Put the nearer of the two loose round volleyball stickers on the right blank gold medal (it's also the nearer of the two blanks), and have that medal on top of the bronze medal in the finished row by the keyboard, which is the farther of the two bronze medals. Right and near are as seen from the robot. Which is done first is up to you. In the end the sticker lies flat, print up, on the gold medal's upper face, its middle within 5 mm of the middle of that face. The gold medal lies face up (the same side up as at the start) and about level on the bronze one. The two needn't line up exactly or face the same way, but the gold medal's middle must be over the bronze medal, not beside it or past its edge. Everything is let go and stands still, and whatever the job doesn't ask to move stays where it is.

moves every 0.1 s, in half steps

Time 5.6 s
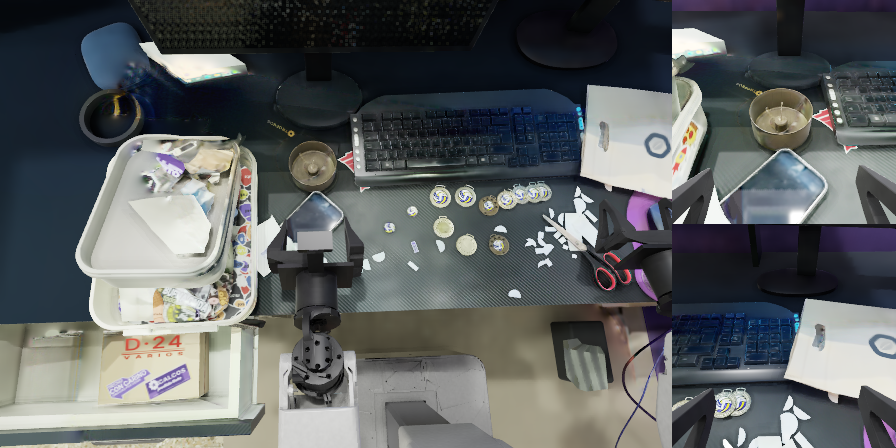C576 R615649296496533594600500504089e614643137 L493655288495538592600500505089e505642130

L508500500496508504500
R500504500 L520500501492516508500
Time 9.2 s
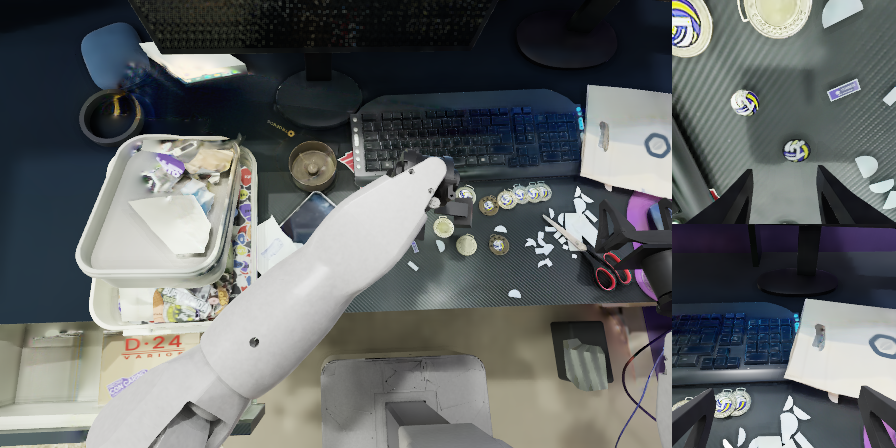C576 R615649296496533594600500504089e614643137 L527674294500600503489503401039e453630215

L500502494e492490508
L502504490e492492506
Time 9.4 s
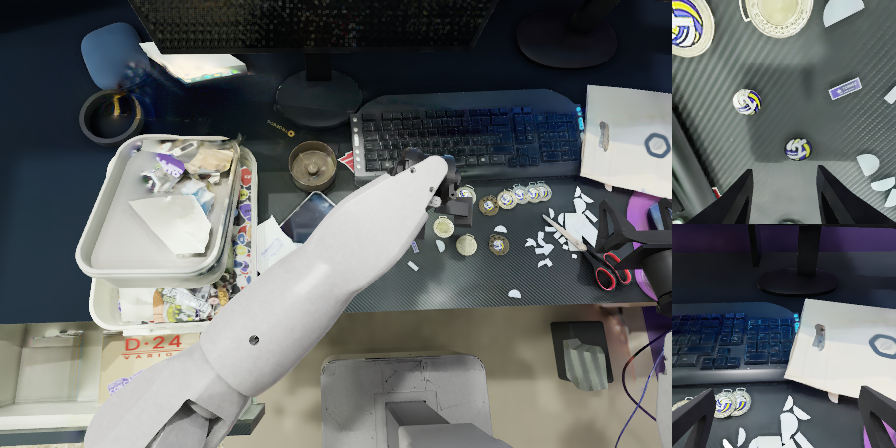C576 R615649296496533594600500504089e614643137 L527674294500600503488503401039e453630215

L498504492
hold
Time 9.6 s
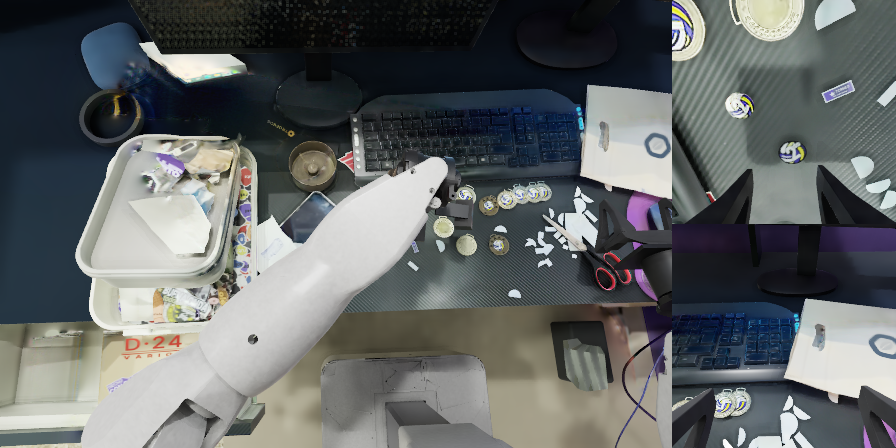C576 R615649296496533594600500504089e614643137 L527674293500600502488502401039e452629216

L500502496
L502504494
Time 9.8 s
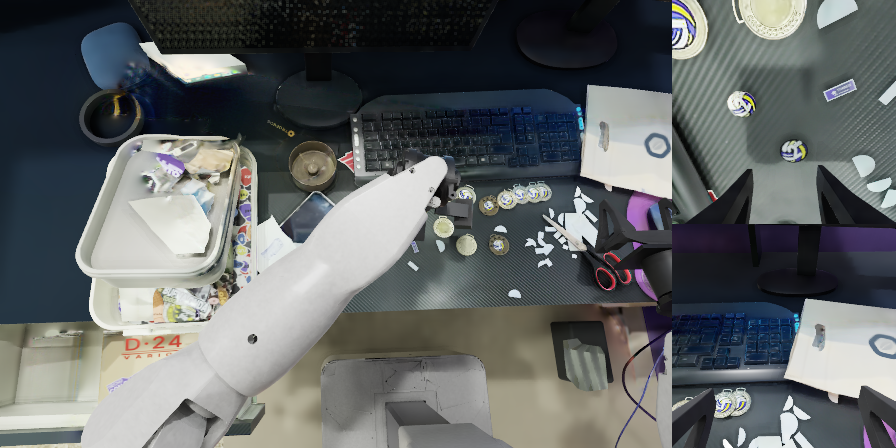C576 R615649296496533594600500504089e614643137 L527674293500600502488501401039e452629216

L500502496
L500502496
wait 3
L496512496
L494520494
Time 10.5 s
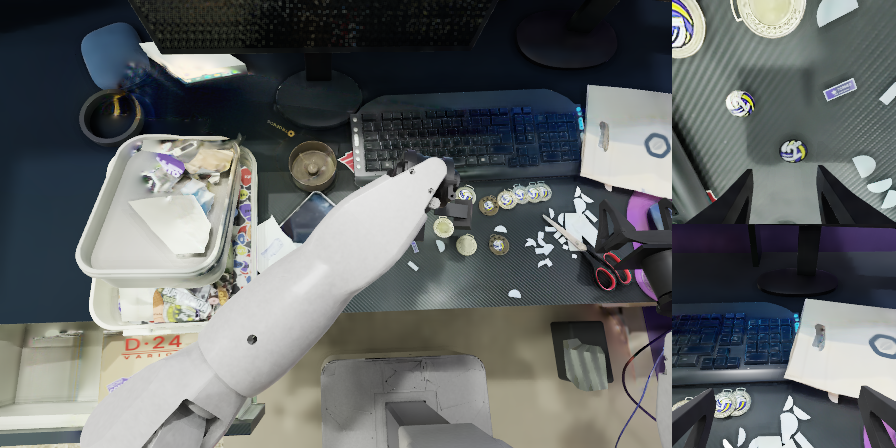C576 R615649296496533594600500504089e614643137 L527675293500600502488502401039e452629215

L492524492
L494524490e484490499
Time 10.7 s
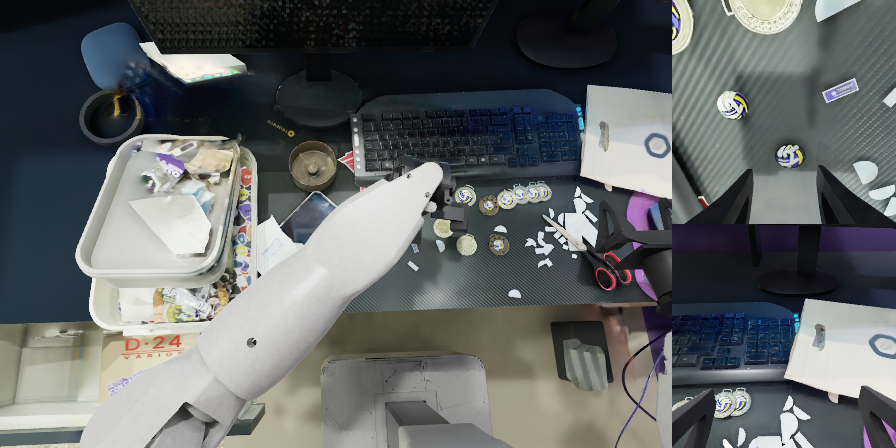C576 R615649296496533594600500504089e614643137 L526677292500600502488502401039e451629214

L496520494e482486505
L492512500
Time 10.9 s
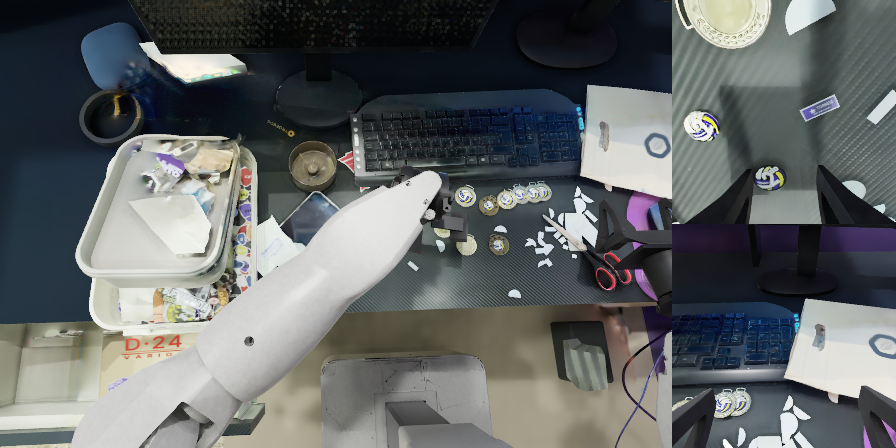C576 R615649296496533594600500504089e614643137 L527680289500600500487500401039e450628214

L491506512
L496510506
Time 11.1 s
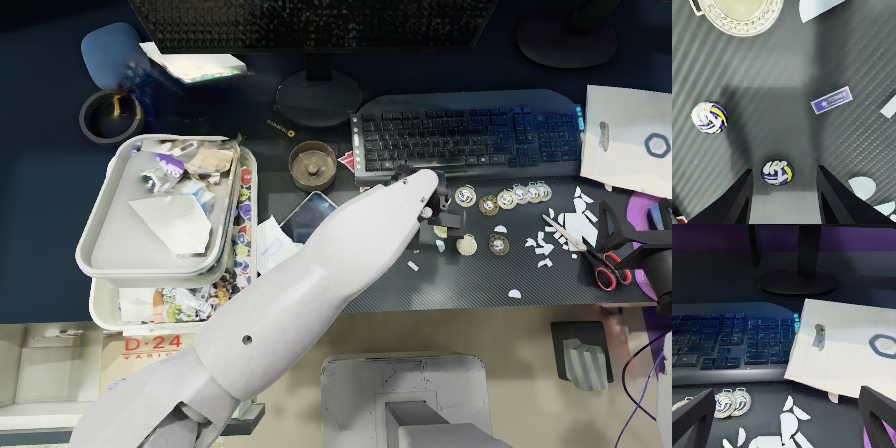C576 R615649296496533594600500504089e614643137 L526681291500600501488501401039e450628214

L498510500
L500506500e494492506
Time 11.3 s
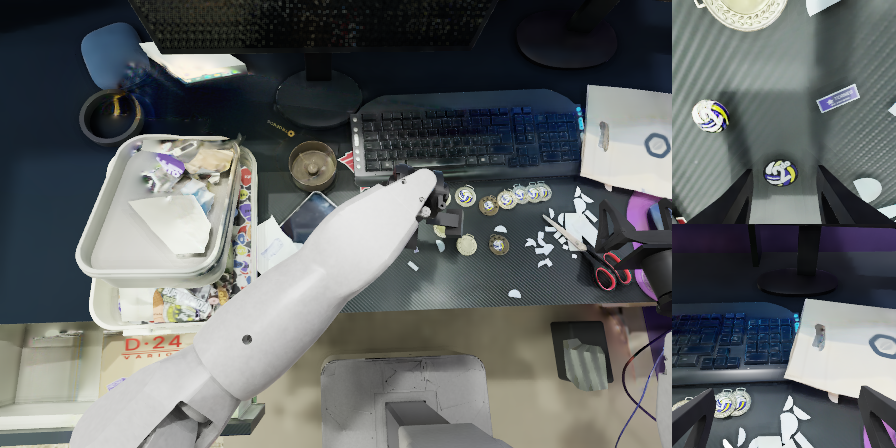C576 R615649296496533594600500504089e614643137 L526681291500600501488501401039e450628214

Le494492506
hold
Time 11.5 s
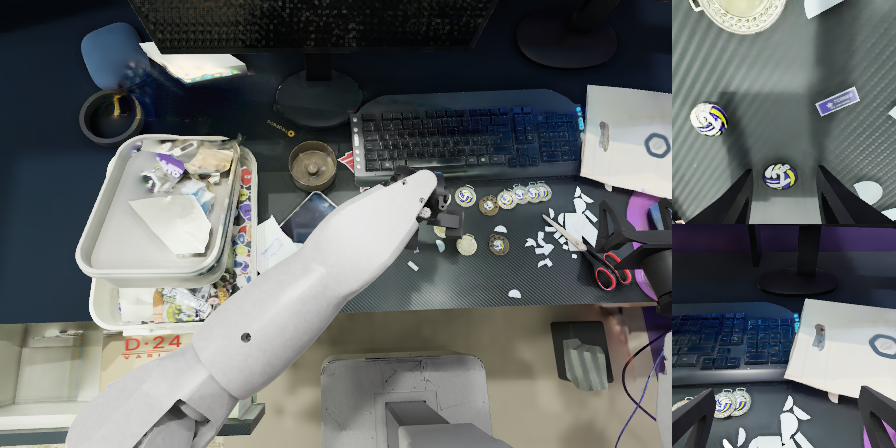C576 R615649296496533594600500504089e614643137 L526681291500600501488501401039e449628215

hold
hold
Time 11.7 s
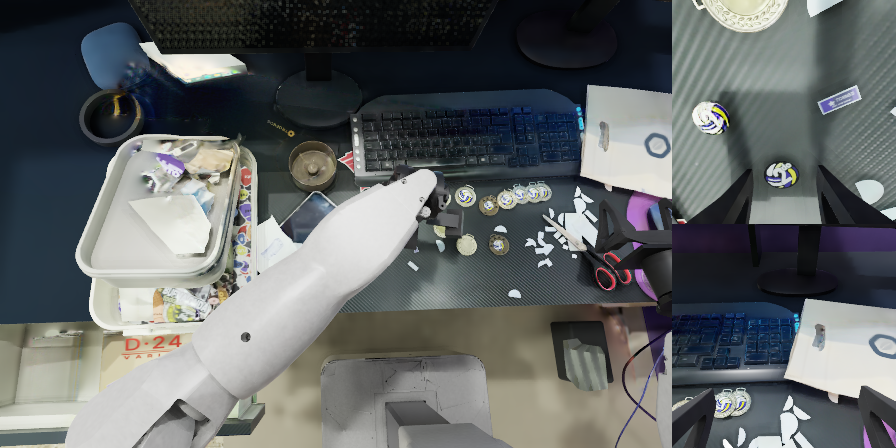C576 R615649296496533594600500504089e614643137 L526682291500600502488501401039e449627215

hold
L500506500
L498512500
L498516498
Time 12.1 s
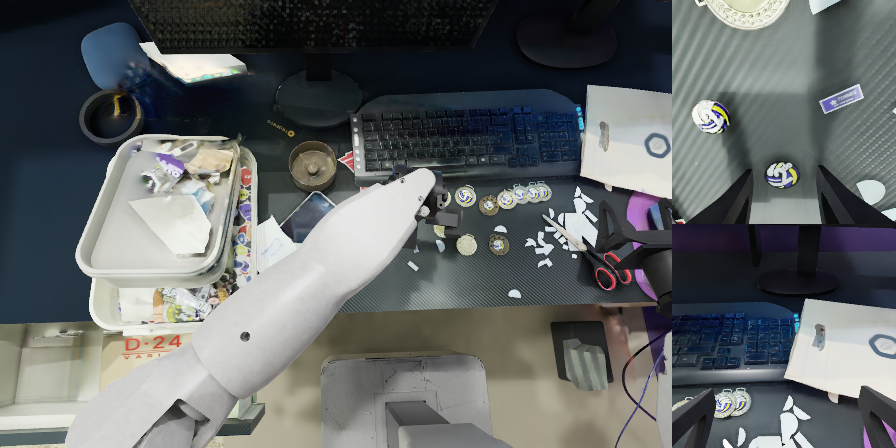C576 R615649296496533594600500504089e614643137 L525682291500600501488501401039e449627215

L498516500
L498514498
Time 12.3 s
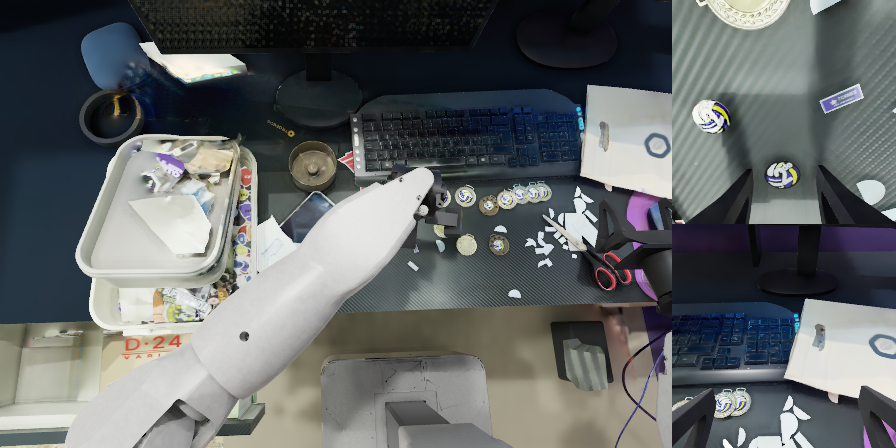C576 R615649296496533594600500504089e614643137 L525682291500600501488501401039e449628215

L496514498e494496502
L494514500e494496502
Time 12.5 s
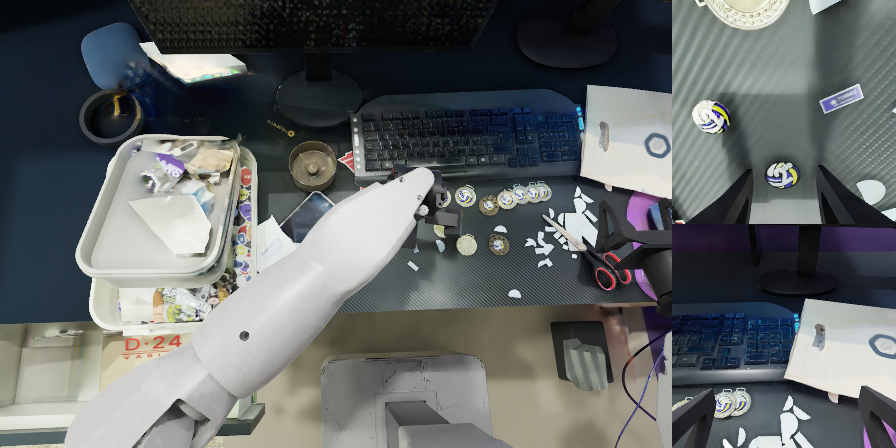C576 R615649296496533594600500504089e614643137 L525682291500600501488501401039e449627215

L496512502
L498514500
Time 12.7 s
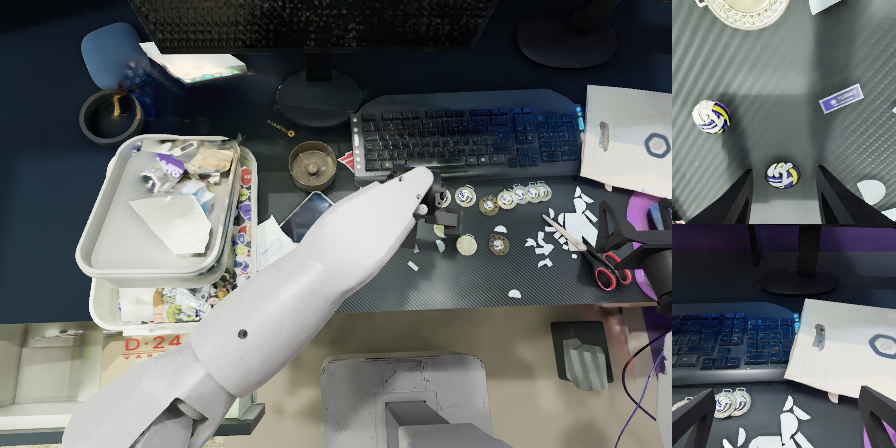C576 R615649296496533594600500504089e614643137 L525682291501600501488501401039e448627215

L498514498
L498514500
L498514498
L498514498
L496514498
L496514500
L498514500
L498514498
L496514500
